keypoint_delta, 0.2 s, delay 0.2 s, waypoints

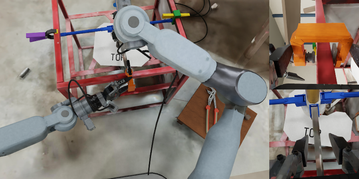R -20 651 457, -10 87 48, 98 0 20, 36. L 16 706 281, 84 0 53, 0 100 0, 82. Camera 1297, 4 94 33, 100 -5 0

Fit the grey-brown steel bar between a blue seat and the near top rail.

R496505494448488498525496520 L500501500502459499502541498
